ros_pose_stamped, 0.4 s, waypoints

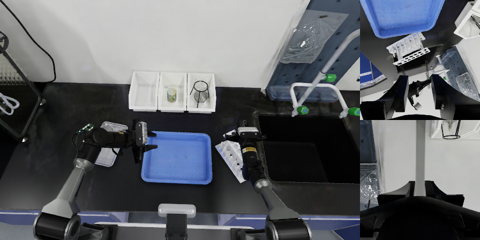R 417 -275 270, 99 1 -12, -1 100 -2, 15. L 308 92 301, 30 -74 -60, 94 13 31, 32. Camera -88 -5 1052, 55 0 -83, 2 -100 2
right_pose: {position: {x: 0.4171, y: -0.2747, z: 0.2700}, orientation: {x: -0.011, y: 0.747, z: -0.004, w: 0.664}}
right_gripper: {position: 0.0146}
left_pose: {position: {x: 0.3081, y: 0.0916, z: 0.3010}, orientation: {x: 0.636, y: 0.630, z: -0.171, w: 0.412}}
left_gripper: {position: 0.0325}

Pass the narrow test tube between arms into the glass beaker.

right_pose: {position: {x: 0.4238, y: -0.1434, z: 0.3042}, orientation: {x: -0.223, y: 0.677, z: 0.110, w: 0.693}}
right_gripper: {position: 0.0000}
left_pose: {position: {x: 0.3082, y: 0.0917, z: 0.3010}, orientation: {x: 0.635, y: 0.630, z: -0.171, w: 0.412}}
